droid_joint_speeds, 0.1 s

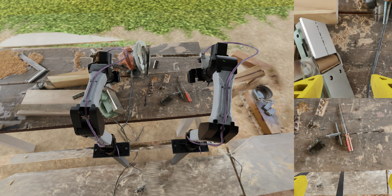R joints -12 77 97 -84 -7 -12, 269 -270 303, 44 2 -90, 2 -100 -1, 94. L joints -4 87 79 -54 -4 -8, 368 214 202, 47 3 -88, 9 -100 1, 55. Camera -198 22 935, 50 -2 -87, -5 -100 -1

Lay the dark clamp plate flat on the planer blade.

[0.00, 0.00, 0.00, 0.00, 0.00, 0.00, 0.00, -0.36, 0.19, -0.02, 0.09, -0.07, -0.22, 0.42]
